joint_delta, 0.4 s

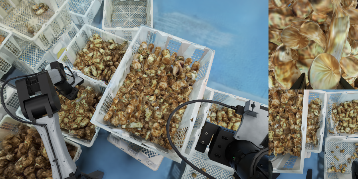R joints -12 77 98 -84 -5 -10, 272 -191 687, 47 0 -88, -1 -100 0, 98. L joints 38 156 101 -37 0 50, 344 427 196, -4 -2 -100, -19 -98 3, 34. Camera 160 3 1119, 34 11 -93, 33 -94 1

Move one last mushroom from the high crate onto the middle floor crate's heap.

R500500500500500500501 L507530522516503499498
